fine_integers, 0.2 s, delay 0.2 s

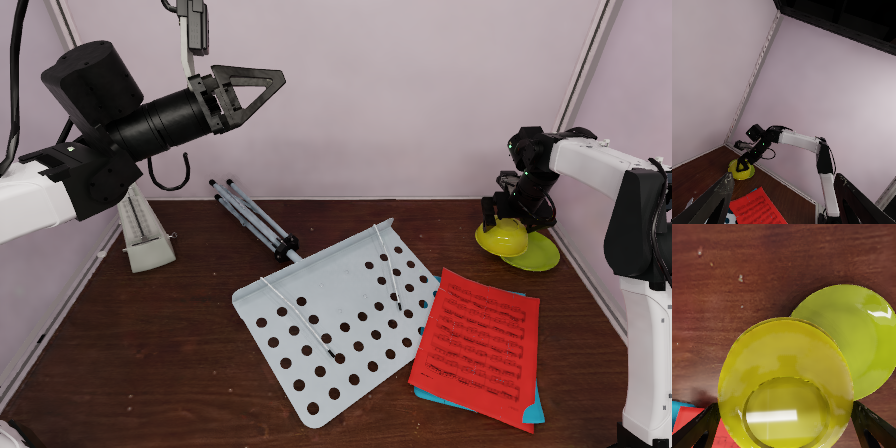R 502 -383 103, 28 -1 -96, -3 -100 0, 94. L 321 80 490, 37 -90 22, -87 -25 42, 75. Camera -163 0 661, 77 0 -63, 0 -100 0
50214,-38276,10317,31019,-471,4390,9428,32070,8033,48983,13707,-5285,12571,7530

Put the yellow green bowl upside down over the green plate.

51236,-42517,8588,31122,-789,3896,8342,32079,8017,48958,13727,-5265,12583,7580
